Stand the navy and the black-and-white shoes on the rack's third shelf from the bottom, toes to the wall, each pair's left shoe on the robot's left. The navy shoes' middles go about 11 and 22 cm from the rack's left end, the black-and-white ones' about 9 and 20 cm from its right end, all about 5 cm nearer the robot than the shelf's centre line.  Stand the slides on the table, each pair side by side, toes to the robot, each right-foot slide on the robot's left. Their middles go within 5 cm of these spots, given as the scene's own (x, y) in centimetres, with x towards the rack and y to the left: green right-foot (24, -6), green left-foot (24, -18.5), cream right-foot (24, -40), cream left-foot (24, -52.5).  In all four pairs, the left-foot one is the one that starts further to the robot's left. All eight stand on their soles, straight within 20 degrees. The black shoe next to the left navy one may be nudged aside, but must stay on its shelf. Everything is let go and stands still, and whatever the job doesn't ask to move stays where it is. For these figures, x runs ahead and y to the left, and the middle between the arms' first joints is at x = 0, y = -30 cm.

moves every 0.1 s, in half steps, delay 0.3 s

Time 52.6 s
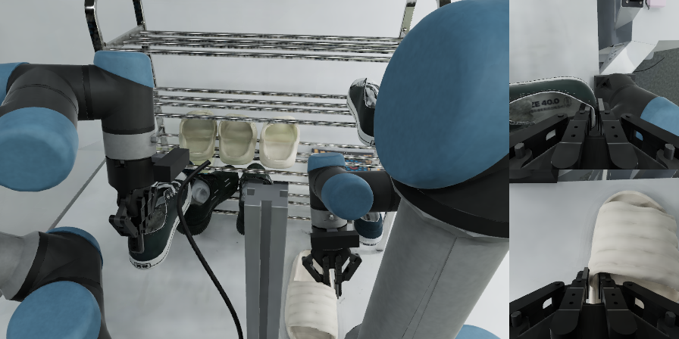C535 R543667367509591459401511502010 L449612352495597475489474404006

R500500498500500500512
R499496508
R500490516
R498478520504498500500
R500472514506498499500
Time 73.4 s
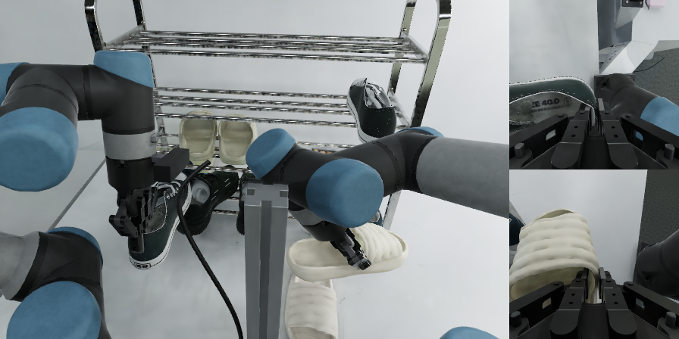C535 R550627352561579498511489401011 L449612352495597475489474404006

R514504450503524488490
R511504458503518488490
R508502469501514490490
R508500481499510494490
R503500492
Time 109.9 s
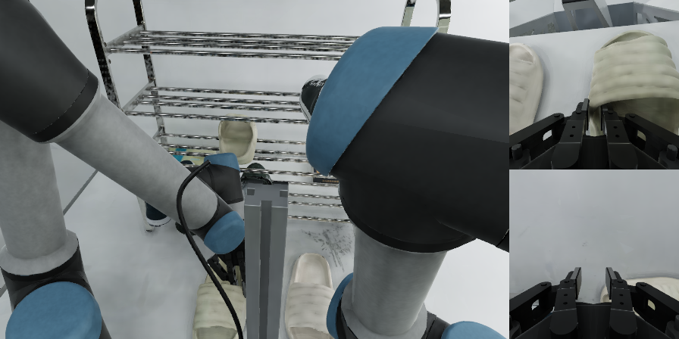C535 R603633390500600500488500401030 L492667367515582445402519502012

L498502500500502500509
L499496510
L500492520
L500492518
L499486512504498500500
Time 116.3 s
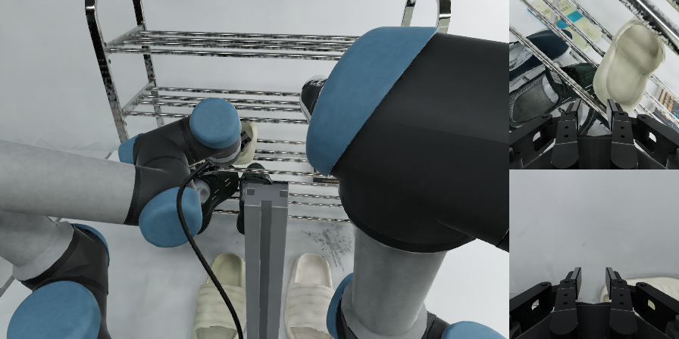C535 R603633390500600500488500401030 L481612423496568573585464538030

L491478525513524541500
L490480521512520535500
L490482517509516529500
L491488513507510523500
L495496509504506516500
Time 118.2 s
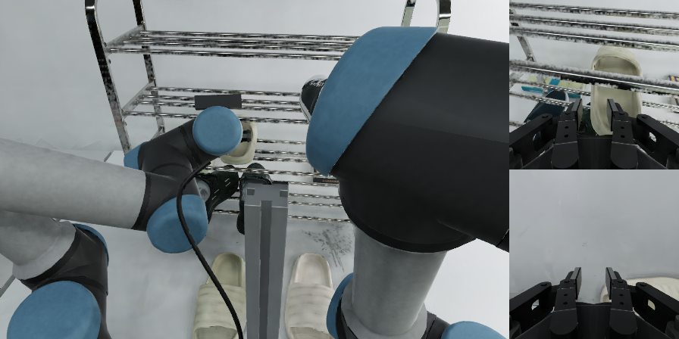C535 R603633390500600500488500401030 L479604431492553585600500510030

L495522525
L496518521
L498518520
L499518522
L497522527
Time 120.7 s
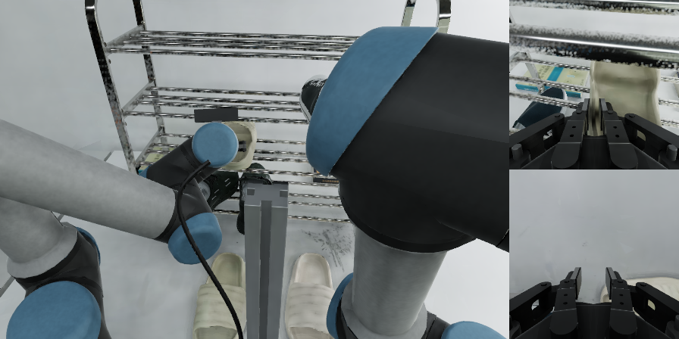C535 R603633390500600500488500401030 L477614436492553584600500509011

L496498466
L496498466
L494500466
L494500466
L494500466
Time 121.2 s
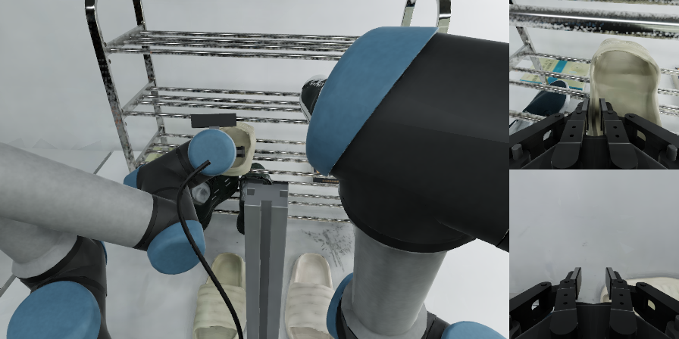C535 R603633390500600500488500401030 L476614430492553584600500509011

L496500468
L495500470
L495500472
L495500474
L497500476
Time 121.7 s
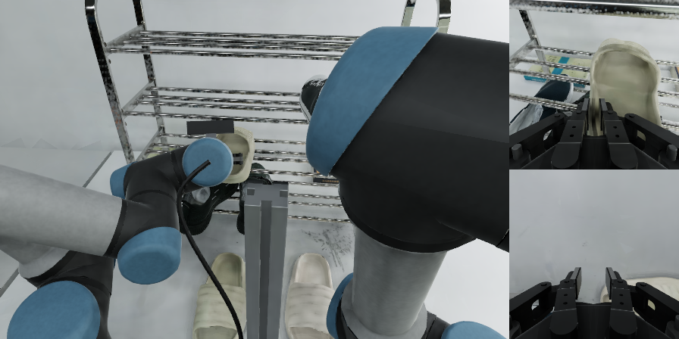C535 R603633390500600500488500401030 L475614423492553584600500509011

L498500480
L496500482
L497500488
L497500490
L499500490
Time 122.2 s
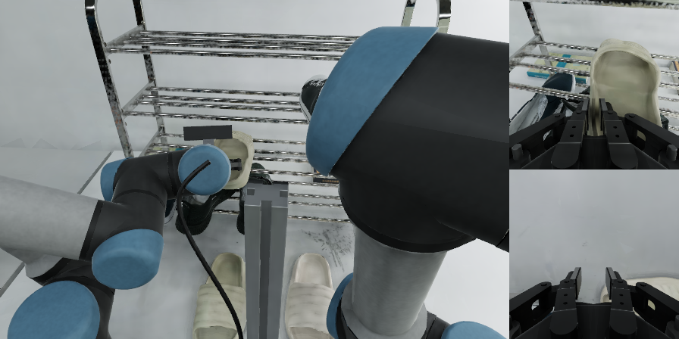C535 R603633390500600500488500401030 L475614417492553584600500509011

L499500490
L499500492
L500498496500500500523
L500498498500500500523
L500498500500500500523
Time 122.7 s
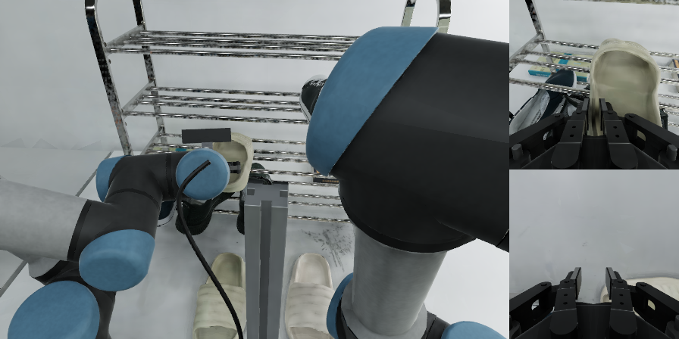C535 R603633390500600500488500401030 L474614415492553584600500509011

L500498500500500498512
L500486500
L500474500
L500466500
L500474500
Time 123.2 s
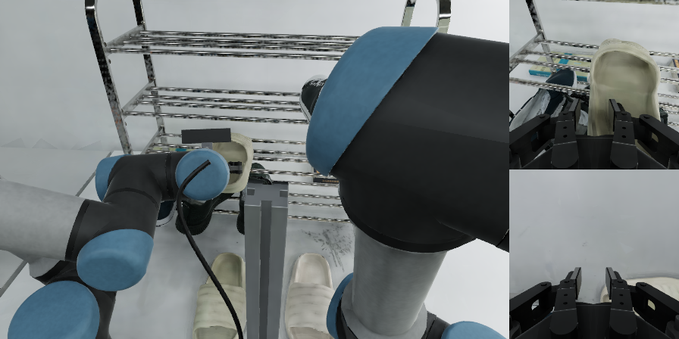C535 R603633390500600500488500401030 L474613415492553584600500509034

L500486500
hold
hold
hold
L499500512492498499500
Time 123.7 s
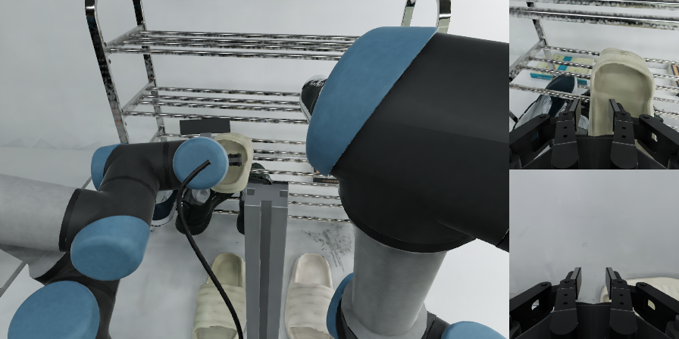C535 R603633390500600500488500401030 L474609415492553584600500509034

L499500524482498498500
L498502532475496497500
L497502530475496497500
L497502530475494497500
L497500530476496499500
L497500530476496499500
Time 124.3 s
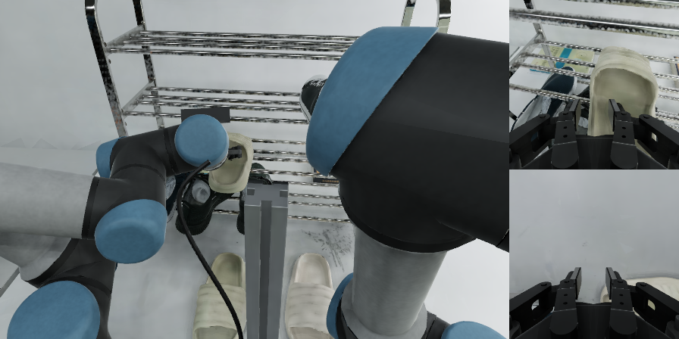C535 R603633390500600500488500401030 L474609420492563577599499512034

L499502530476496499500
L499502530475494497500
L500502520486496498500
L498510516494498499500
L497516512
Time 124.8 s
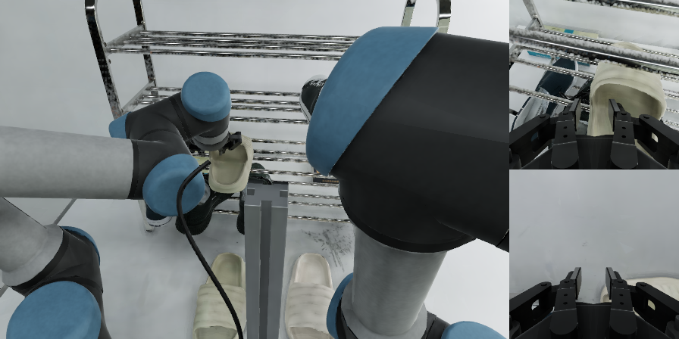C535 R603633390500600500488500401030 L474609426490577563599500515034

L496522515
L497516508
L497516508
L497514508
L497516508
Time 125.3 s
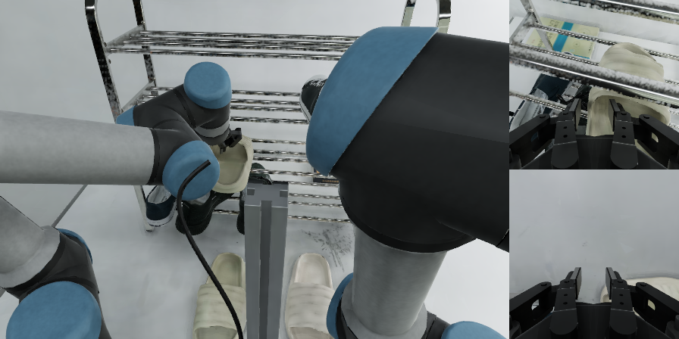C535 R603633390500600500488500401030 L473611429491579561599499516034

L496514504
L498512502500500502466
L498508500500500502466
L498506500500500502469
L498506500498500500484
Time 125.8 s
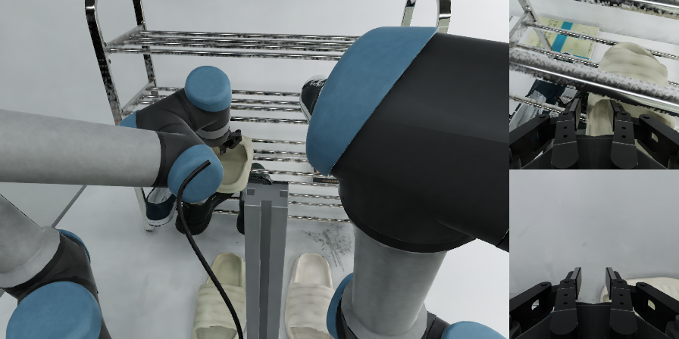C535 R603633390500600500488500401030 L473613431491579561599499516032

L498506500498500500490
L498506500500500500490
L498492496500500502490
L497482492
L499472488
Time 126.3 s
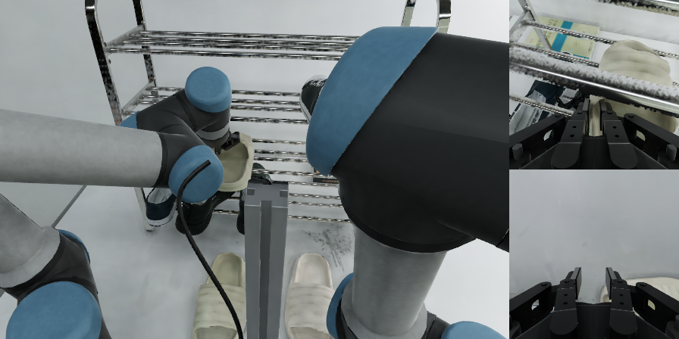C535 R603633390500600500488500401030 L473613431491579561599499516010

L501470488
L501476492
L502486496
L502494500
L502494502
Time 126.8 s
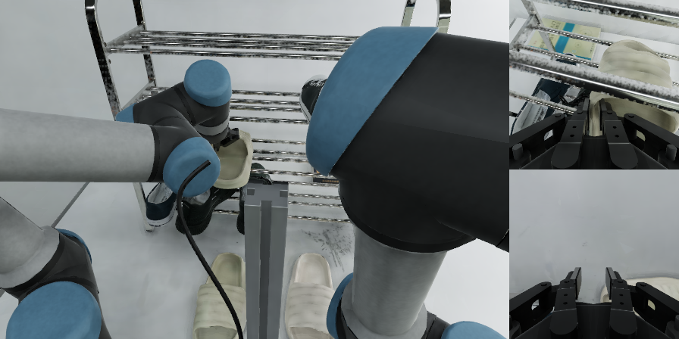C535 R603633390500600500488500401030 L473609429490579560599501516010

L502494502
L502494502
hold
hold
hold
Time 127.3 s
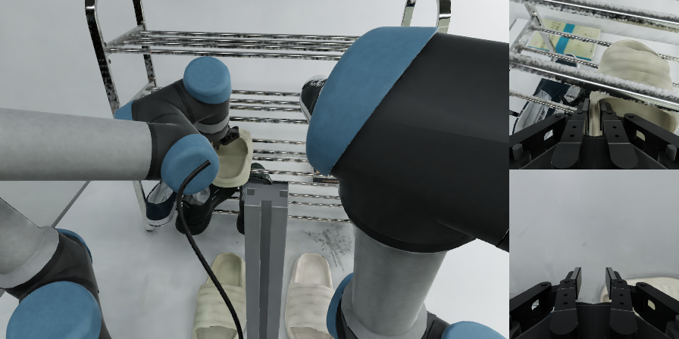C535 R603633390500600500488500401030 L473608429490579561599501516010

hold
L500500498
L499500492498494498490
L498498482494486497490
L495496472492478497490
L492492465490472497490
L489490457492466497490
L482484452492460497490
L476478446494456501490
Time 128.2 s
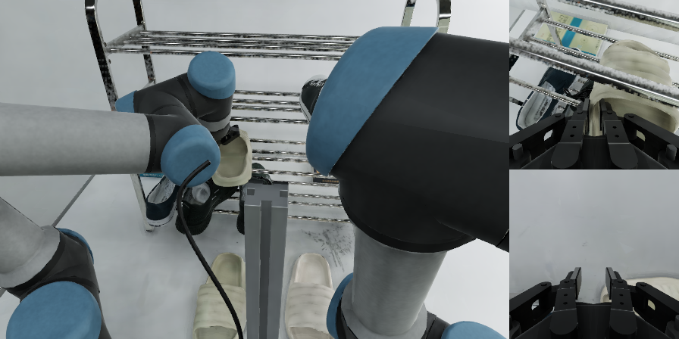C535 R603633390500600500488500401030 L472607425484581556596500527010

L470472445494456503490
L465468444498456504490
L460464446500458504490
L458462450505460506490
L459464456505464507490
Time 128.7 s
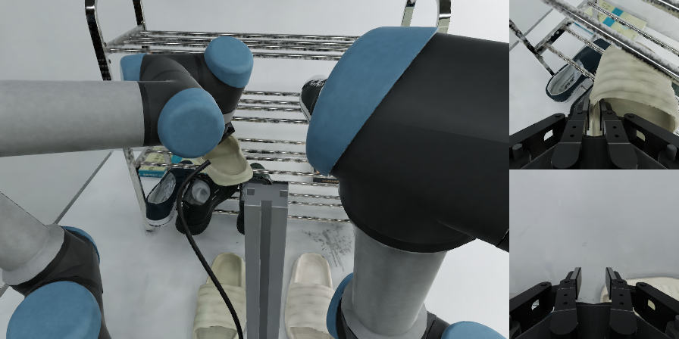C535 R603633390500600500488500401030 L466602413467584544582502557010

L465468462507470507490
L473474471505478506490
L482482482502486504490
L491492493500494502490
hold
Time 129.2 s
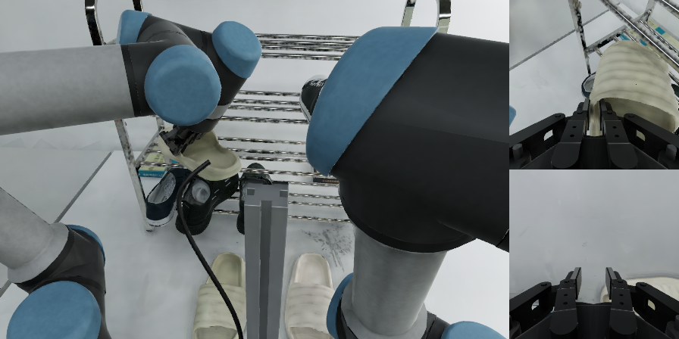C535 R603633390500600500488500401030 L457594404452580537564503577010

hold
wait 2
L491524489498494500490
L462578466496476502490
L420644431495454509490
L382686401496438515490
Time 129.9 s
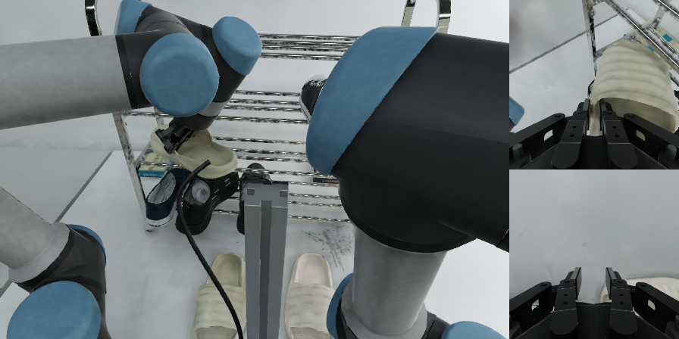C535 R603633390500600500488500401030 L456594402450579535561504579010

L364688385496432519490
L371658392498438518490
L405604422500456514490
L453548461501480508490
L487512489
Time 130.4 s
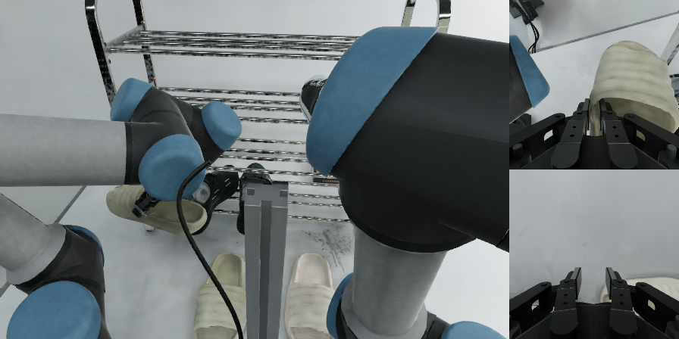C535 R603633390500600500488500401030 L432629382433574507522511597010

hold
hold
hold
L500504498502496500490
L503514492504484496490
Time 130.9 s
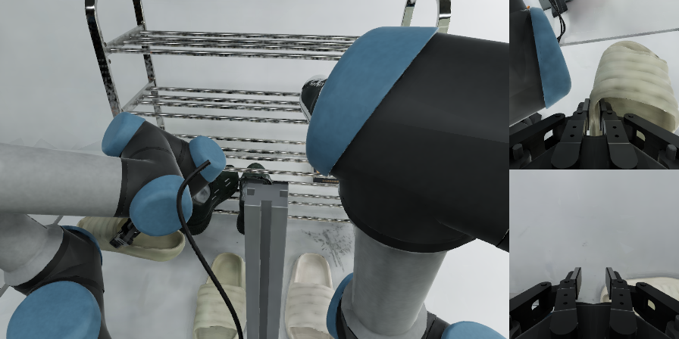C535 R603633390500600500488500401030 L426635377430572501513511599010

L510526483509464491490
L517540474512446484490
L525550469516430482490
L533556468516418482490
L543558471516406484490
L550556478514400484490
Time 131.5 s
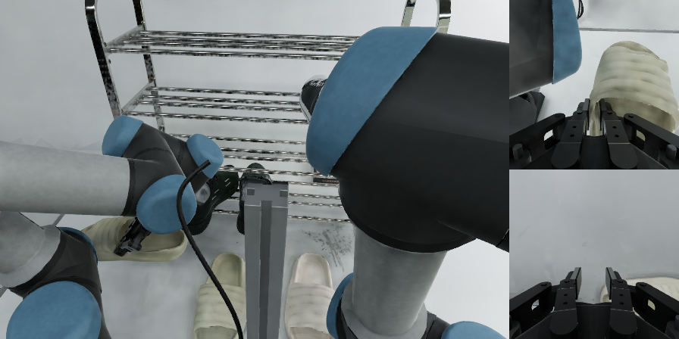C535 R603633390500600500488500401030 L429641373439578487484504599010

L555552486512398484490
L556548494509398487490
L557540502505402489490
L551534508501408492490
L544524513499420492490
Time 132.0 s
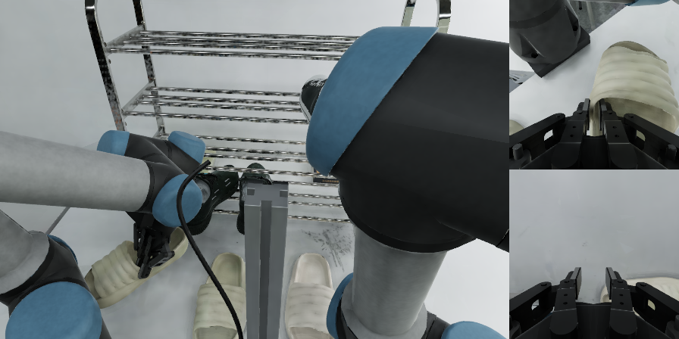C535 R603633390500600500488500401030 L441653369471587461420501560010

L536520514497432494490
L525512511497450494490
L515508506498468496490
L506504501498486498490
hold
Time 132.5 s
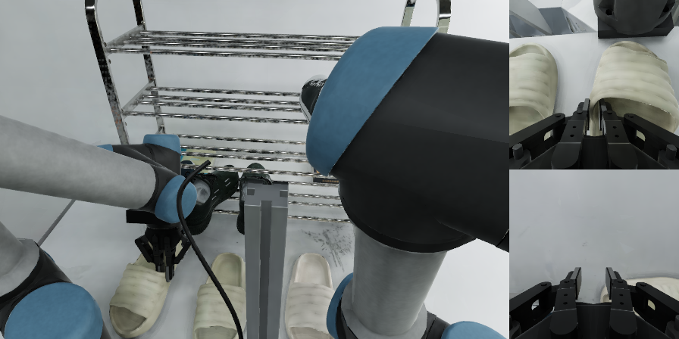C535 R603633390500600500488500401030 L451659372503588453400506504010

hold
hold
hold
L500514500
L500524500
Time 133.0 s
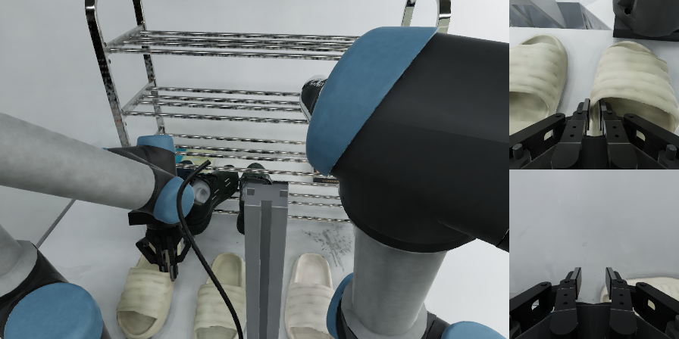C535 R603633390500600500488500401030 L452659372507588452400507498010

L498534500
L498526500
L508522497
L520518496
L522516496
L516512498
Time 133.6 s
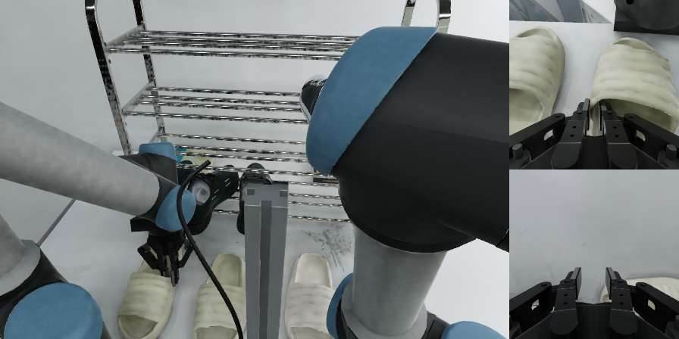C535 R603633390500600500488500401030 L452664372507588452400507498010

L512510497
L512508497
L510508497
L504504500500502500520
L502502500500502500520
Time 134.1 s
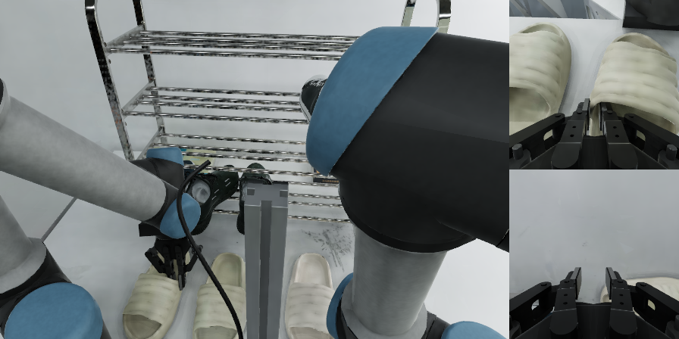C535 R603633390500600500488500401030 L456667371507587452400507498011

L500500500500500500520
L502500500500500500509
L501496510
L500492518
L498492518
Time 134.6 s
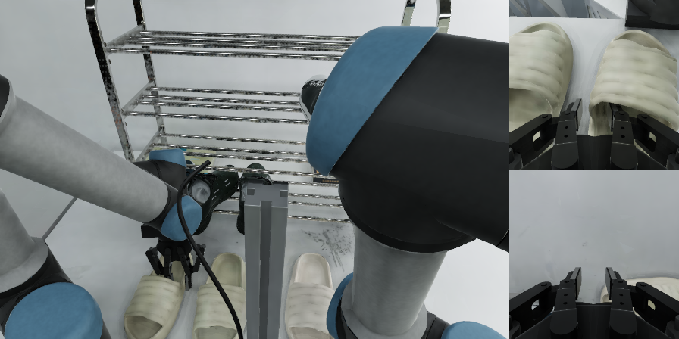C535 R603633390500600500488500401030 L456667371507587452400507498031

L499484512504500502500
L499476508508498501500
L499466512510498501500
L499470512510498499500
L499470512510500499500
